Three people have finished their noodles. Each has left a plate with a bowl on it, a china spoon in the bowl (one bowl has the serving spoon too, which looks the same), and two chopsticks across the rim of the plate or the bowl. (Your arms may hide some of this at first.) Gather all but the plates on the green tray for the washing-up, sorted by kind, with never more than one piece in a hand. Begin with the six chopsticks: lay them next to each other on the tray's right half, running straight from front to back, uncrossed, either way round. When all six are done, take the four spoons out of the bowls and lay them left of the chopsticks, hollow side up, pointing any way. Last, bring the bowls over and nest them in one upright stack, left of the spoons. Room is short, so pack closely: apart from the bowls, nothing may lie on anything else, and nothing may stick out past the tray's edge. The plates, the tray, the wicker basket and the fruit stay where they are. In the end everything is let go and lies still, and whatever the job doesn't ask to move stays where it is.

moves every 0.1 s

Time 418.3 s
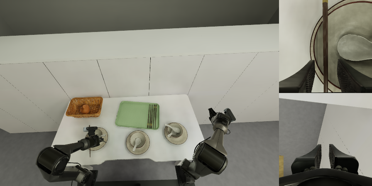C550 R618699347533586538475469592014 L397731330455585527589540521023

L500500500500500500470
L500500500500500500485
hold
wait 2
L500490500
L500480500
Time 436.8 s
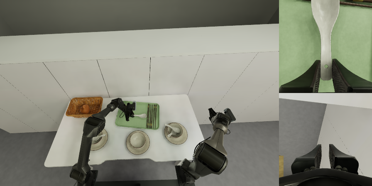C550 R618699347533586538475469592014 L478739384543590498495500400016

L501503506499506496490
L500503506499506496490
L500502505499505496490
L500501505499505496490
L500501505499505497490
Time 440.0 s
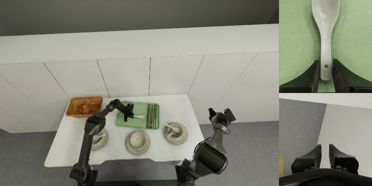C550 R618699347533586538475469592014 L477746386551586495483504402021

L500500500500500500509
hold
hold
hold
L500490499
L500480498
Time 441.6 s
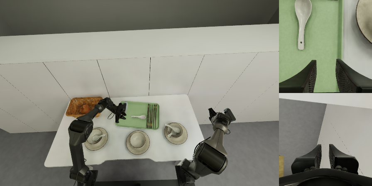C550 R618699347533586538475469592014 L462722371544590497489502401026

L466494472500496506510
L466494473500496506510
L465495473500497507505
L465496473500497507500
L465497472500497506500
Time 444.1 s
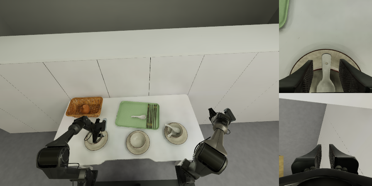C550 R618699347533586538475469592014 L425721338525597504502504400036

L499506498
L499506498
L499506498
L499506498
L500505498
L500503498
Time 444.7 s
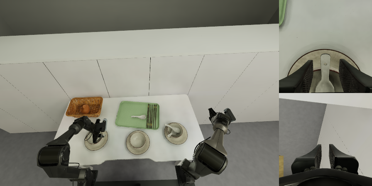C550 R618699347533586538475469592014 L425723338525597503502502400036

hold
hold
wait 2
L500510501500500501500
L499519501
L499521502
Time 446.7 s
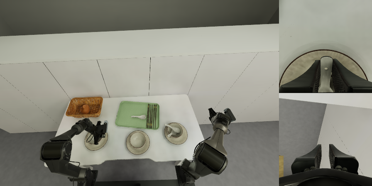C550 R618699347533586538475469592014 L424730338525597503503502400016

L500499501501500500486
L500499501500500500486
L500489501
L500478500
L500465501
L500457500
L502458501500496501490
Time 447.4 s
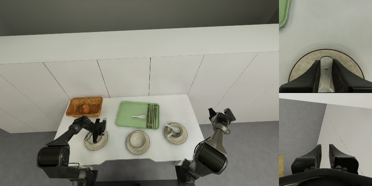C550 R618699347533586538475469592014 L425720339525597505504504400016

L504461502499492502490
L508474506498485503490
L511485509498480504490
L513493511498476504490
L513495513499474505490
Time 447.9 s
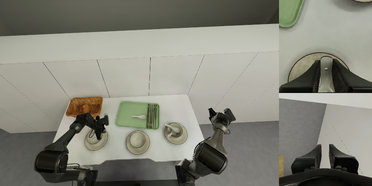C550 R618699347533586538475469592014 L430713340520598506525501403016

L512496516499474505490
L512497517499474504490
L512499518499474504490
L513500518499473504490
L513500518499473504490
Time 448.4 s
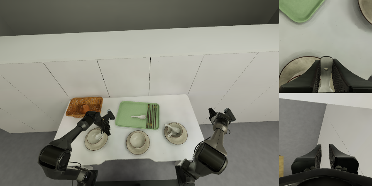C550 R618699347533586538475469592014 L436713345512599508557500418016

L513499518499473503490
L513499517499474503490
L513500516498474502490
L513501514497474502490
L513501513497474502490
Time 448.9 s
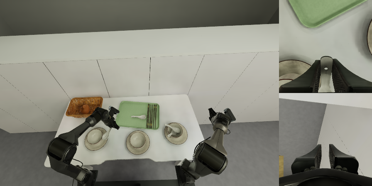C550 R618699347533586538475469592014 L442714351507599509583500444016

L512501513497474502490
L512501513497474501490
L512501513496474501490
L513501513496474500490
L513502513496474500490
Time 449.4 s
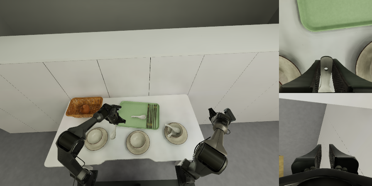C550 R618699347533586538475469592014 L449715356504600506597497476016

L512502512497474499490
L513502512497474498490
L514502512496474497490
L514502512496474497490
L515502511495474496490
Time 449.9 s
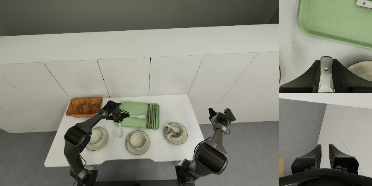C550 R618699347533586538475469592014 L454717361506600504599494511016

L515503510495474496490
L515503510494474495490
L515503510494474495490
L515503511494474495490
L513504511494474495490
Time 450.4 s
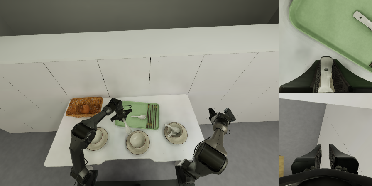C550 R618699347533586538475469592014 L461720364513599500589489545016

L513504511494474495490
L512505511494474495490
L512505512494474495490
L512505512494474494490
L512506512494474494490
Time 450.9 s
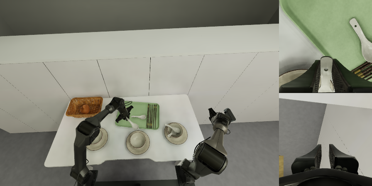C550 R618699347533586538475469592014 L467723368520598498567488573016

L512506513495474493490
L513507514496474493490
L513508515497474493490
L512508515497473493490
L511510515496473494490
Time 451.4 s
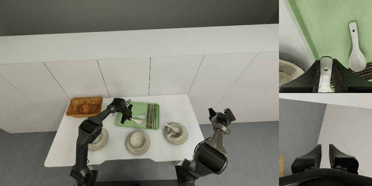C550 R618699347533586538475469592014 L472727370529596500538489592016

L510512514496473494490
L507519512496479497490
L504523510496485498490
L501522507497491500490
L499519505498495501490
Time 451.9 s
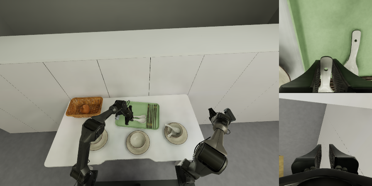C550 R618699347533586538475469592014 L475735372531595501517494598016

L498516505498497501490
L498514504
L499512505
L499509506500498501490
L499508506
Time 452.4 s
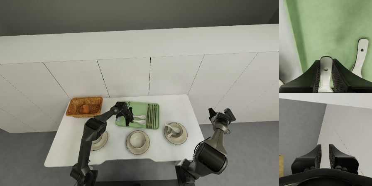C550 R618699347533586538475469592014 L475741372530595499516497599016

L499508506500499501490
L499507506
L499504506
L499501506
L499500506
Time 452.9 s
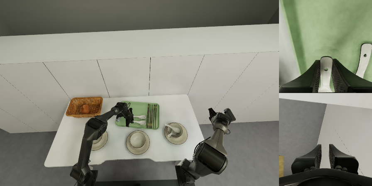C550 R618699347533586538475469592014 L475744372529596498515498599016

L499499506
L499499505
L498499504
L498500503
L498500502
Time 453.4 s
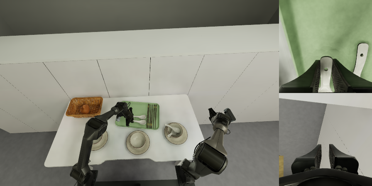C550 R618699347533586538475469592014 L475743373530596499515497599016

hold
hold
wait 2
L500505499499499499490
L499509500500498498490
L499510500
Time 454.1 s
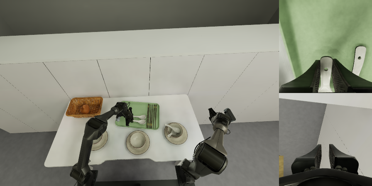C550 R618699347533586538475469592014 L474744374530595500513496599016

L499510498
L500507496
L501505495
L501503495
L501503495
L501503495
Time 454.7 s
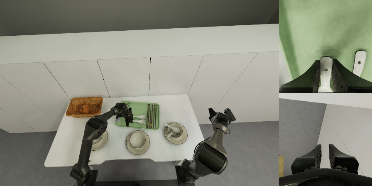C550 R618699347533586538475469592014 L474746374530595501512495599016

L501503495
L501502497499500499514
L501501498499499499512
L500500499500500499509
hold
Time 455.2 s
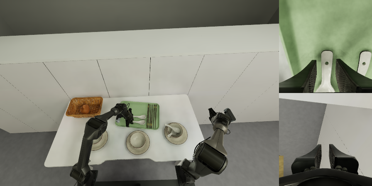C550 R618699347533586538475469592014 L474747373531595500512496599026

hold
hold
L500489501
L500479500
L502470499502504500500
L503465499503508500500
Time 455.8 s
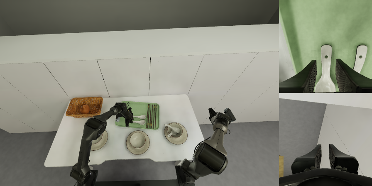C550 R618699347533586538475469592014 L474742373532595500513495599026

L506469498506514500500
L509475497508520501500
L512480495509524501500
L514482495510525501500
L515483495510526501500
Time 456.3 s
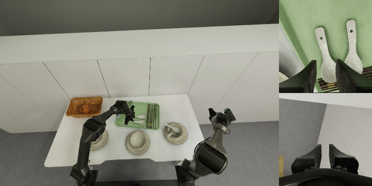C550 R618699347533586538475469592014 L478735373533594502537485592026

L516484495510525501500
L517484495510525501500
L517485494510525501500
L517486494511525501509
L517486495511525501509
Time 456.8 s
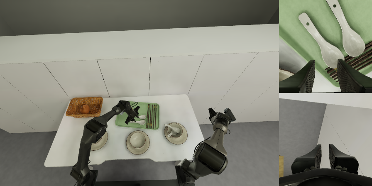C550 R618699347533586538475469592014 L484731371534594502564475573032

L518487495511525501505
L518487496511525500500
L519487496511525500494
L519488496512525500494
L519489495512525501500
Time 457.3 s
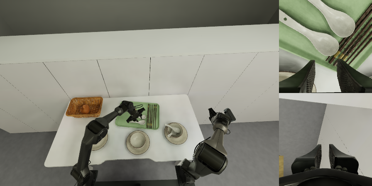C550 R618699347533586538475469592014 L491729369536593501583467544030

L519489495512525501500
L520489497512524501500
L520489497512524500500
L520491497512524501500
L520494496512525501500
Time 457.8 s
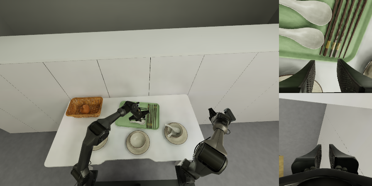C550 R618699347533586538475469592014 L498725367537593503592463511030

L521495496512524501500
L520496496512524501500
L521496496513524501500
L521496497513524501500
L521496497513524501500
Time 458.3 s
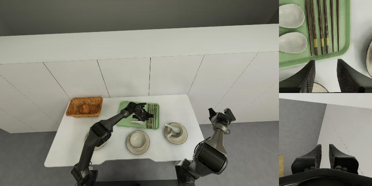C550 R617699347533586538475469592014 L506724365537593503590464476030

L521496497513524501500
L521496497513524501500
L522496497513523501500
L522496497514523501500
L522496496514523500500
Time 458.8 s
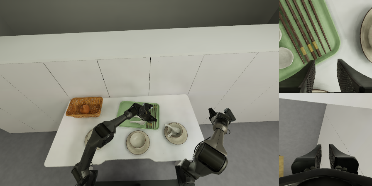C550 R617699347533586538475469592014 L513724363538592505578471444030

L521496496514523500500
L521496497514523500500
L522496497514523501500
L522496497514523501500
L522496496514523501500
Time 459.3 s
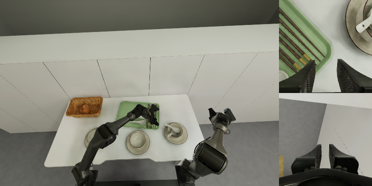C550 R617699347533586538475469592014 L520723361539592507556482419030

L522496495514523501500
L522496495514523501500
L522496496514523501500
L522496496514523501500
L521497495514523501500
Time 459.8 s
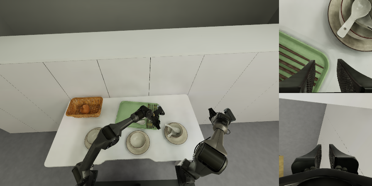C550 R617699347533586538475469592014 L528723360541591509528497404030

L521498494514522501500
L521498493515522501500
L521498494515522501500
L522497495515522501500
L516497497511515501500
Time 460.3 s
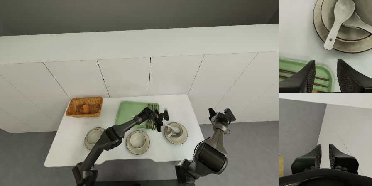C550 R617699347533586538475469592014 L535723357543590512498514401030

L514497497510514501500
L513498496509513501500
L513499496509513501500
L509499496507510501500
L509499496506509501500
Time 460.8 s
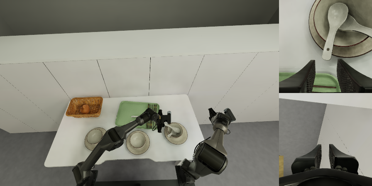C550 R617699347533586538475469592014 L539723357544589513483523404030

L510499496507510501500
L511499496508511501500
L511500495508512501500
L508500496506508501500
L505499497504504501500
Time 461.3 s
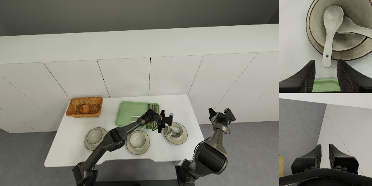C550 R617699347533586538475469592014 L542724356545588514471530409030

L504498498
L504497498
L503498498
L503498498
L503498498
